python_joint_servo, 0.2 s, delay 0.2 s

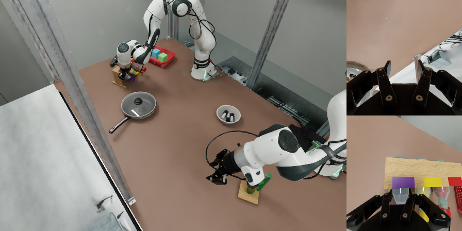R joints -24 25 3 -117 -38 140 75, 548 -798 83, -6 -38 -92, -91 -37 21, 51. L joints -6 14 -15 -103 -21 141 -132, 676 244 319, 30 -41 -86, 81 59 1, 59. Camera 1019 443 1100, -39 -52 -76, -80 61 0
right.servo_j([-0.417, 0.432, 0.059, -2.040, -0.658, 2.442, 1.307])
right.gripper.move(0.051)
left.servo_j([-0.098, 0.251, -0.268, -1.804, -0.361, 2.468, -2.300])
left.gripper.move(0.059)

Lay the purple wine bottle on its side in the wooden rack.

right.servo_j([-0.411, 0.425, 0.053, -2.051, -0.666, 2.454, 1.324])
right.gripper.move(0.064)
left.gripper.move(0.058)
